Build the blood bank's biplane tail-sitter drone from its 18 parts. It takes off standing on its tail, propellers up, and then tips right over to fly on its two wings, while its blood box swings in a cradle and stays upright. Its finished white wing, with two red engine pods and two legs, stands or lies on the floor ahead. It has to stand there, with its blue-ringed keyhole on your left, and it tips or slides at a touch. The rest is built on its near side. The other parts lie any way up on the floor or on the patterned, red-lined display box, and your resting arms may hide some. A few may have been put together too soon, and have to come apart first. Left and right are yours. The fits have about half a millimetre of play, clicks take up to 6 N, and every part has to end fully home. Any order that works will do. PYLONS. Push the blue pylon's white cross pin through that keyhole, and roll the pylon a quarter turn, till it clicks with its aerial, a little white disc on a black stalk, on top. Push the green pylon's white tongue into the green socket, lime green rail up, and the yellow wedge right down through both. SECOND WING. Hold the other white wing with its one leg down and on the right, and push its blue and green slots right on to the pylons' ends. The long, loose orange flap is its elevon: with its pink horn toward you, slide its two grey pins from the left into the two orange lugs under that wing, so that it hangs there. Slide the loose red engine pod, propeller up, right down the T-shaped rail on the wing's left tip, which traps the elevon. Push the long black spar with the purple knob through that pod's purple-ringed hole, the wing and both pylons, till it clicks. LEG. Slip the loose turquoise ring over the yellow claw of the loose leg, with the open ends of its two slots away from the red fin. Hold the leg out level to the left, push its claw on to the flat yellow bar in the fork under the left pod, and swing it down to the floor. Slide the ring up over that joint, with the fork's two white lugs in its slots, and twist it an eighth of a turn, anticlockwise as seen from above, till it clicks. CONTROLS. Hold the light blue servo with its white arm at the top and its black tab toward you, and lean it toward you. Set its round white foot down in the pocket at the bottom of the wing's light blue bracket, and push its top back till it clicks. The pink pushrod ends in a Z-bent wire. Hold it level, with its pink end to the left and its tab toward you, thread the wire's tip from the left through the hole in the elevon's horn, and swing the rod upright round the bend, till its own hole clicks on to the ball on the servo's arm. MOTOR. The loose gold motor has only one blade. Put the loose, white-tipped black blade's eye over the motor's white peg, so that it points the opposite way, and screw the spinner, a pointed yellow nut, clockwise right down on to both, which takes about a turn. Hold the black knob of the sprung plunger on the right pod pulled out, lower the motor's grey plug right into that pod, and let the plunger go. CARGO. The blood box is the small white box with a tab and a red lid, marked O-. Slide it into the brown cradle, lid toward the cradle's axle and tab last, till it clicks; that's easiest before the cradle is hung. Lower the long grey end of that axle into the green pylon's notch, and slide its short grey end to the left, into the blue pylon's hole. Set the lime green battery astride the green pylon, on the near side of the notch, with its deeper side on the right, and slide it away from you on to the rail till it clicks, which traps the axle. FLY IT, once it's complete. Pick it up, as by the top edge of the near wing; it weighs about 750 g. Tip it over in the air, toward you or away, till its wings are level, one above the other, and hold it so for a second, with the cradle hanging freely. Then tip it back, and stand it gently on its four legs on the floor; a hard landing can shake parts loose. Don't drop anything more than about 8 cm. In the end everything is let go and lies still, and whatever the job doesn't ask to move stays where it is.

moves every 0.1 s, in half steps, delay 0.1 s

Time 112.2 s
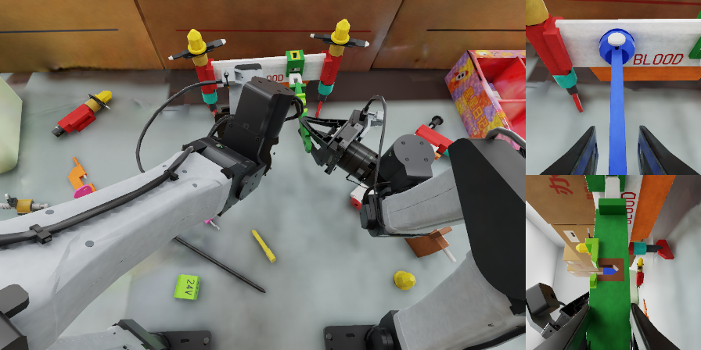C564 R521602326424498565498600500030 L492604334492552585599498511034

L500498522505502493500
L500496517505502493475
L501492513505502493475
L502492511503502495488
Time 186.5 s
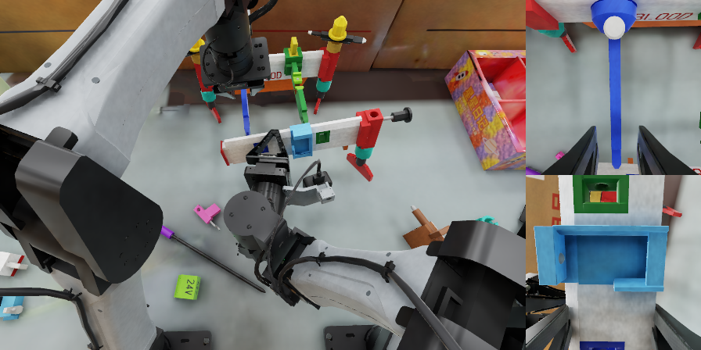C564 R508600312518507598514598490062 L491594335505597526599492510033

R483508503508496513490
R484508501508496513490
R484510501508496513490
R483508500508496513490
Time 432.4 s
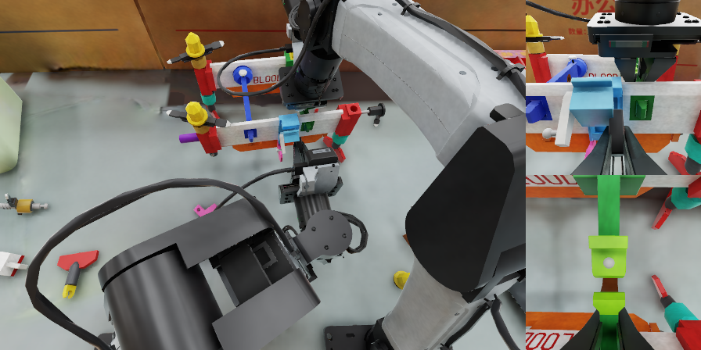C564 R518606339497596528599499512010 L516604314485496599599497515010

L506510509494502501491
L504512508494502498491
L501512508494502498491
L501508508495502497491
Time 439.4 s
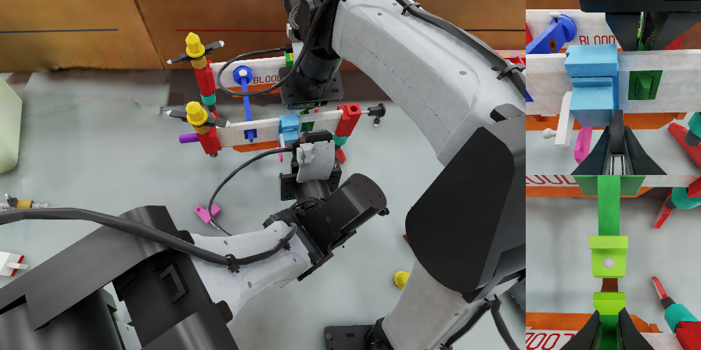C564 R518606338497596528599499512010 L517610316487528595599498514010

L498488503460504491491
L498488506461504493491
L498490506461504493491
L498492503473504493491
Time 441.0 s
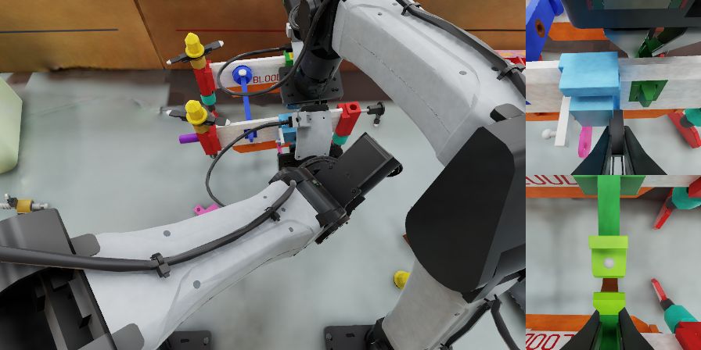C564 R518606339497596529599499513010 L517609317490553584599498513009

L500496503
L500496503
L500496503
L500496503
L500496503
L500496503503500500520
L500496503503500500520
L499494502503498500515
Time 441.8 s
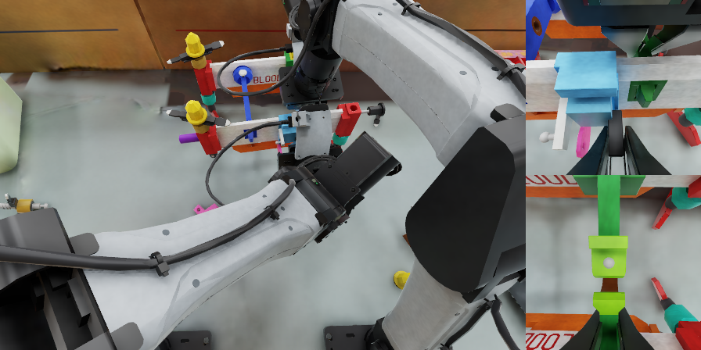C564 R518606338497596528599500512010 L517609317491555583599497513020

L503492500507498500500
L503490500507498500500
L503490500507498500500
L501492498507498500500
L499492502507498500500
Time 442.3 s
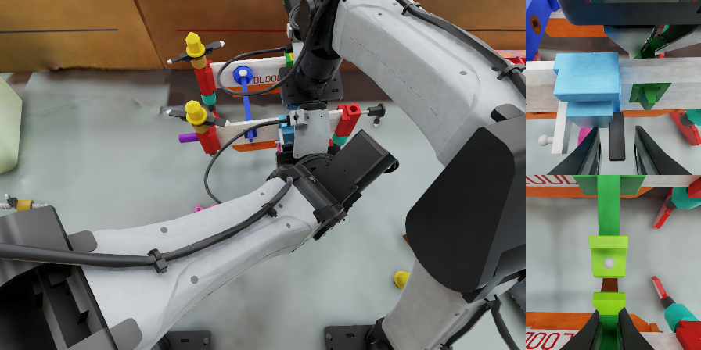C564 R518606338497596528599500512010 L517609318491555583599497513028

L499494502
L499494502
L499494502
L499496502
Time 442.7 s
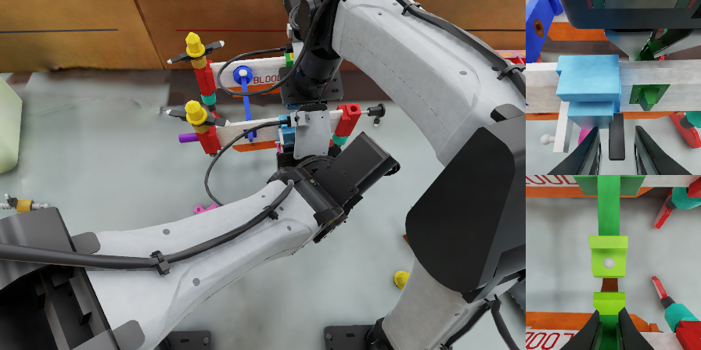C564 R518606338497596528599500512010 L517609318490553584599497513028

hold
hold
hold
hold
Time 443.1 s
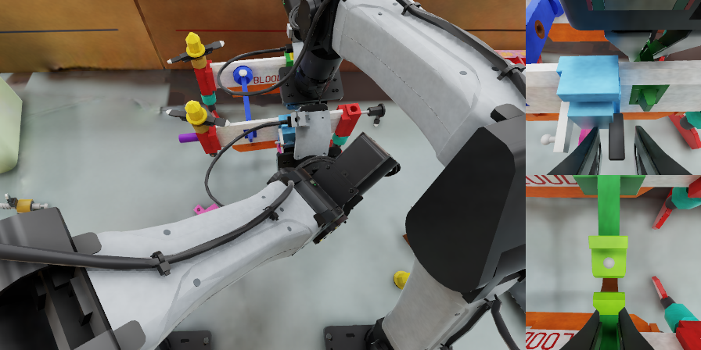C564 R518606338497596528599500512010 L517609318490553584599497513028

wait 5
L499502494
L495508489
L497524481
L499538473
L506552467
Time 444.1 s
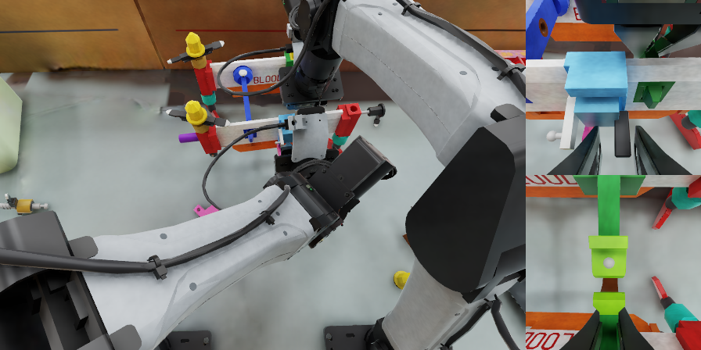C564 R518606338497596528599500512010 L516610317491552585599497513028

L507560466
L500572466
L492584463492496501500
L462570466486492500500
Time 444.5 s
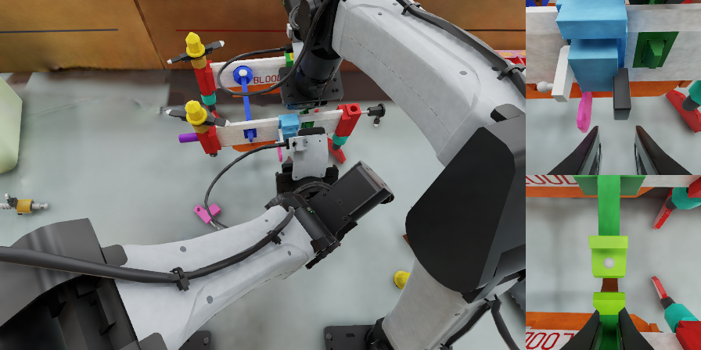C564 R518606338497596528599500512010 L517616311492551585599496512028

L436548473479490495500
L434530479480490493500
L428518477477488491500
L426522470472488491500
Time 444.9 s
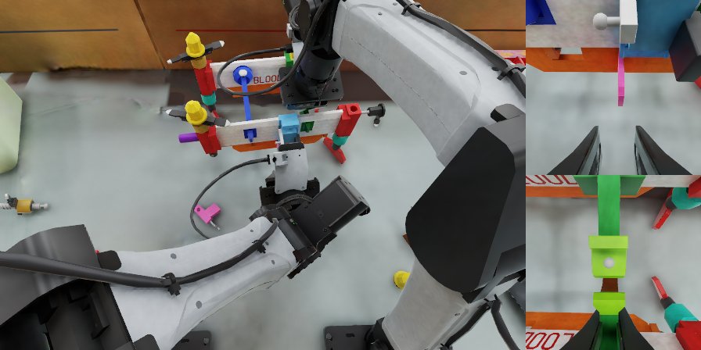C564 R518606338497596528599500512010 L509621308489555582598495517028

L423534463470490494500
L417542459464488492500
L416544456461488490500
L419544458458486487500
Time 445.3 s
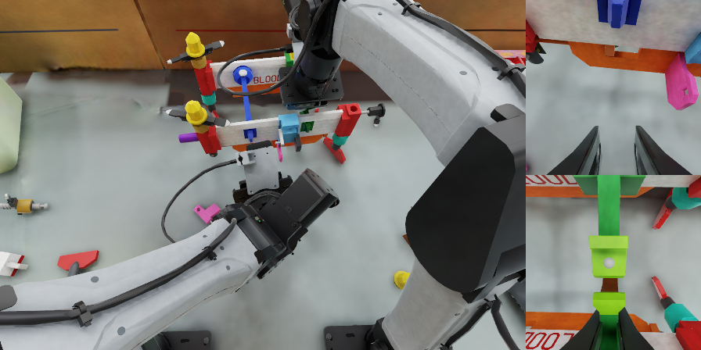C564 R518606338497596528599500512010 L497621305487563577597491524028

L424544459458486487500
L433546456457486485500
L435548450455486484500
L437544444455484481500
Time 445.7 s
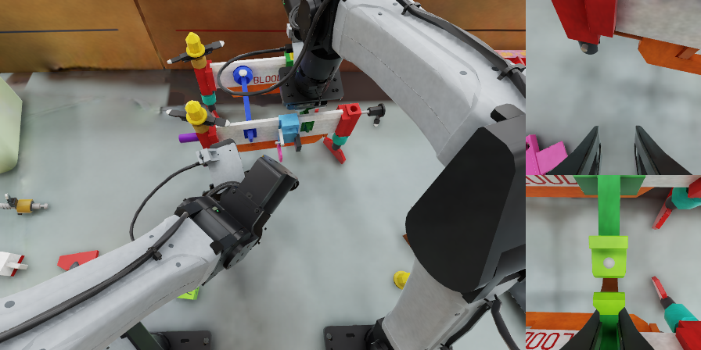C564 R518606338497596528599500512010 L484623303486573567593487534028

L440542439454482478500
L448540432456482476500
L454540429456484476500
L468536434460488480500
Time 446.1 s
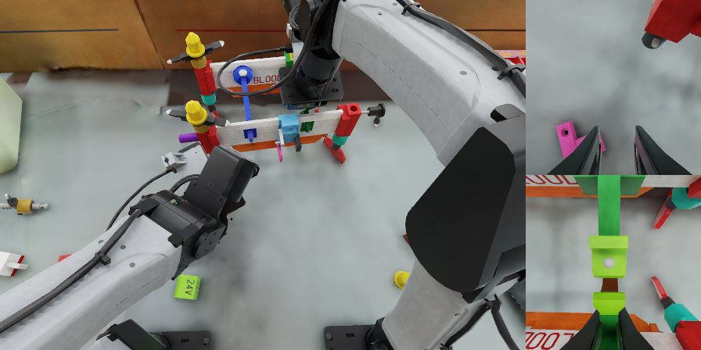C564 R518606338497596528599500512010 L474625299488583555587482546028

L474534440461486475500
L478532448461484475500
L480530452464484475500
L489524460467484474500
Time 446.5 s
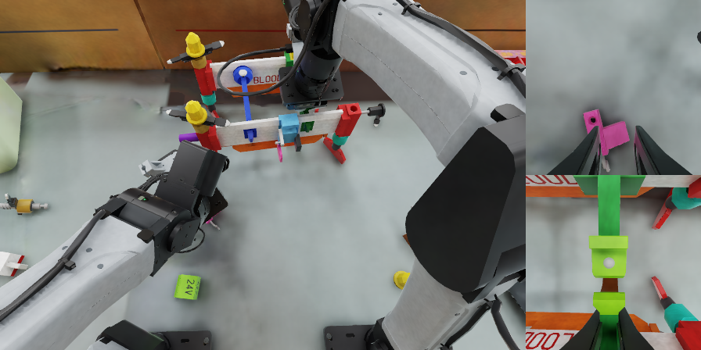C564 R518606338497596528599500512010 L468628295492589545581479555028

L494516467468484473500
L496512475471482472500
L500508478474486474500
L503510478474488474500
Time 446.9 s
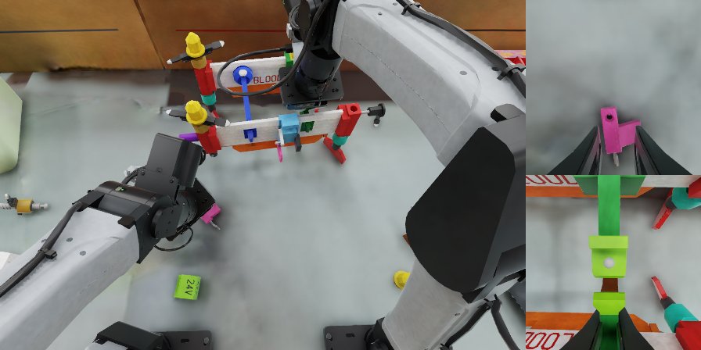C564 R518606338497596528599500512010 L465629293498593536573477564028

L503508478474488474500
L505508479478490480500
L509506480481494485500
L512508479484498489500
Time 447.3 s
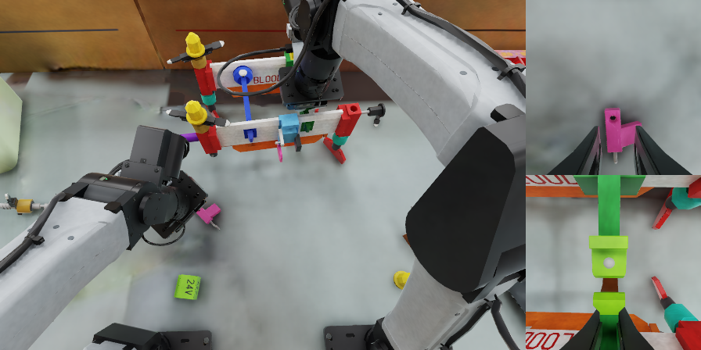C564 R518606338497596528599500512010 L463629293504595532568474569028

L511508481484498491500
L510506482484496491500
L507506483486496492500
L506506485487496494500
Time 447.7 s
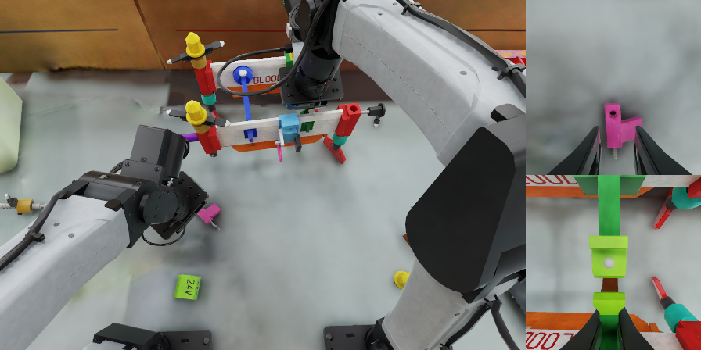C564 R518606338497596528599500512010 L464629292506595529567475569028

L504504488491498496500
L503504492
hold
hold
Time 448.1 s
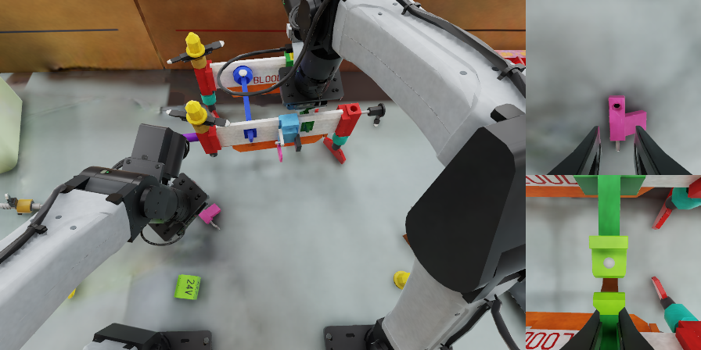C564 R518606338497596528599500512010 L465630290508597525566476571028

hold
hold
L501512506500502503500
L503524509500504507500
L503522509501504506500
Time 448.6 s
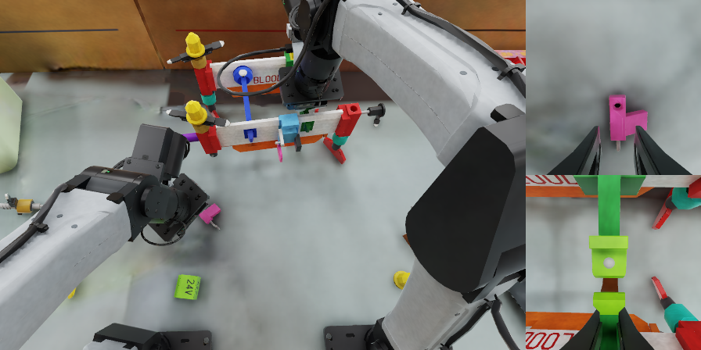C564 R518606338497596528599500512010 L465630290508597524566477572028

L501522513504502505500
L502522511505502503500
L500528507504502505500
L499526502
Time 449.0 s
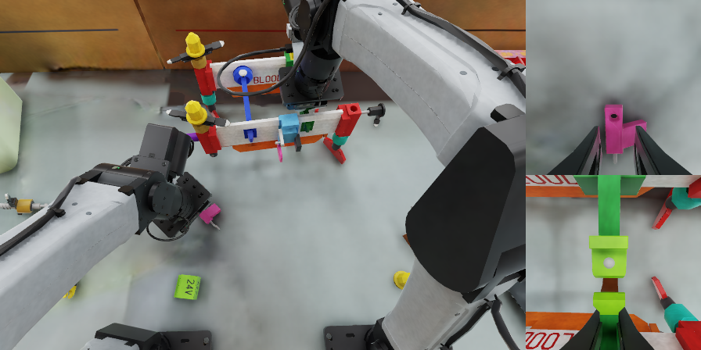C564 R518606338497596528599500512010 L465633292507597524566477572028

L500524500
L502522501
L500526500
L498528499
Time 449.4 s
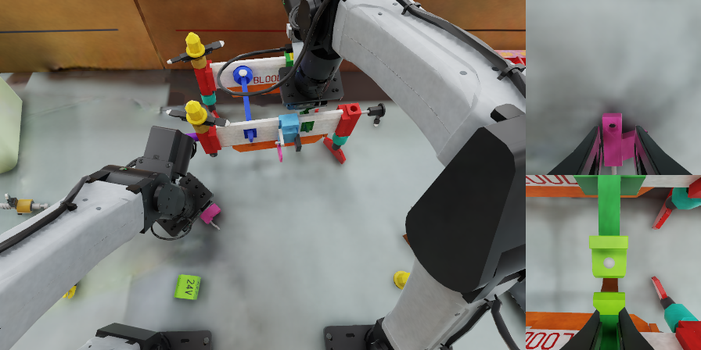C564 R518606338497596528599500512010 L465636293507597524566477572028

L498524499
L500518497
L498512496
L497512493
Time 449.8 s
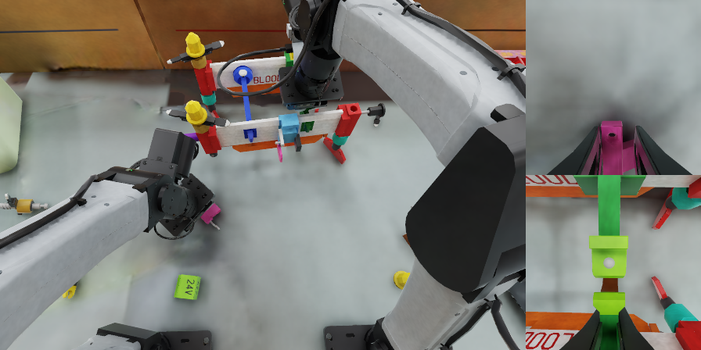C564 R518606338497596528599500512010 L465638294507597524566477571028

L499512492
L499512492499502504486
L497508493499502504486
L500504497500500503493
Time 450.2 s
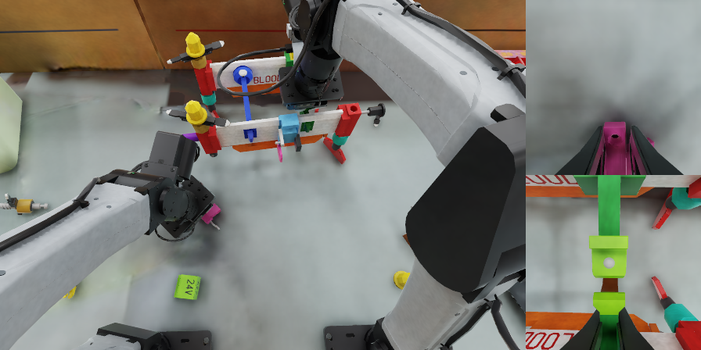C564 R518606338497596528599500512010 L465639293506597524567478571019

hold
hold
L498502496
L498502496500500500484
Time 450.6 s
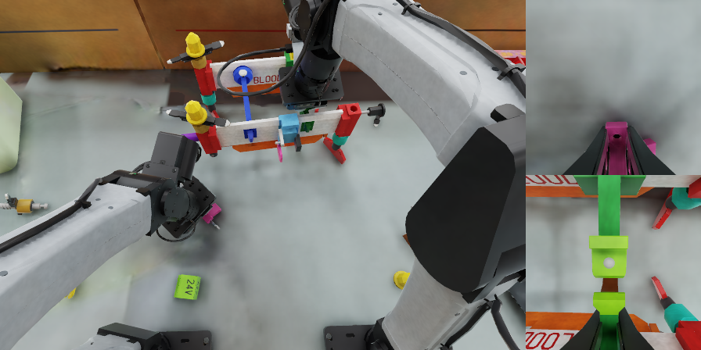C564 R518606338497596528599500512010 L465639294505597525567478571016

L498502496498500499484
L498502496497500500485
L498502496
L500502497
L498502496
L500502497
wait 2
R500500500500500500531
R500500500500500500531
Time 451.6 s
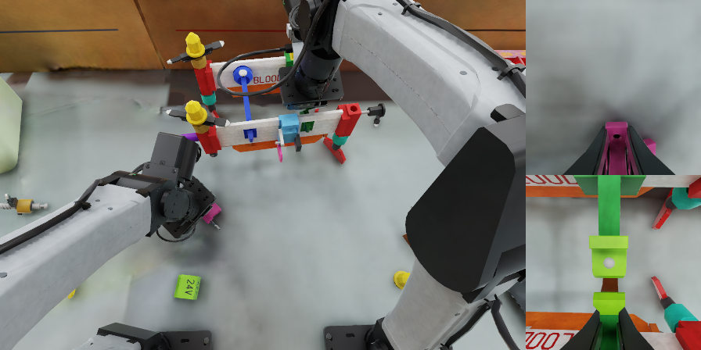C564 R518606338497596528599499512014 L465639294506597525567478571016

R499500502500500500522
hold
hold
hold
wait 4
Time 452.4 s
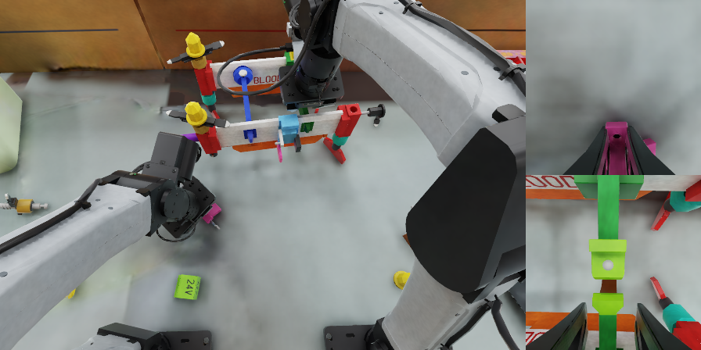C564 R518605339497596528599499512039 L465639294506597525567478571015

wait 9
R499486494 L500492500
R500470490 L499482502502500501490
R500448483 L509472501502504497490
R500432476 L517462500505508493490
R510426461496500499500 L540462501510516482490
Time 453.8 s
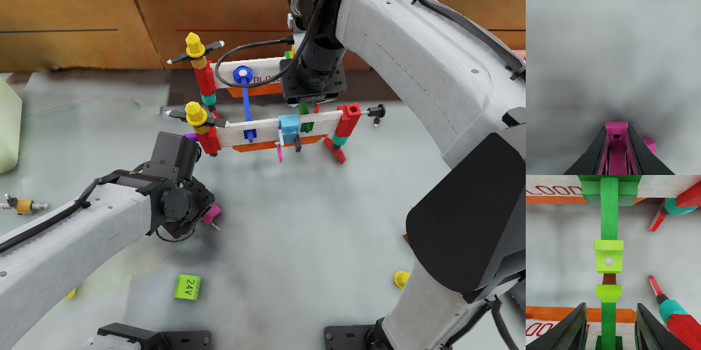C564 R518600338497596529599499512039 L465639293505597523567479571015

R518426449492500501500 L568464508515526471490
R533456428484498506500 L578470508518530467490
R545480414477498508500 L577476505518532467490
R552502407473496511500 L571476506519530469490
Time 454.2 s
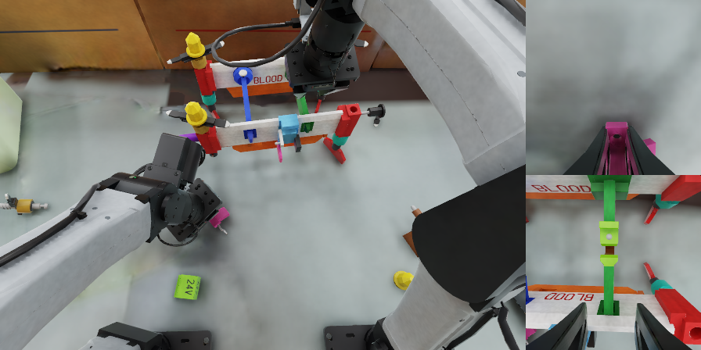C564 R520591333496596526599501513039 L472637291516596523571473565015

R551516406469494513500 L571470510522530469490
R542520405470492515500 L571468510522530469490
R534520402472492519500 L570466508523530467490
R521512424480492515500 L558468508521524473490
